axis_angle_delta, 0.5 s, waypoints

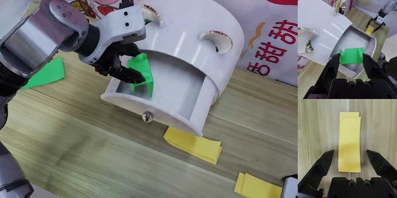R 237 -261 20, 0 44 -90, 100 -1 0, 82. L 316 118 257, 24 -62 -75, -86 -50 13, 50. Camera 110 16 711, 32 13 -94, 39 -92 0

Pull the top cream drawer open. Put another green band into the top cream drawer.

right position: -0.2 -0.2 -1.4; rotation: -0.85 0.27 0.46 1.1; gripper: 8.2
left position: -0.1 -0.2 -2.4; rotation: 0.87 0.40 0.29 3.7; gripper: 6.5
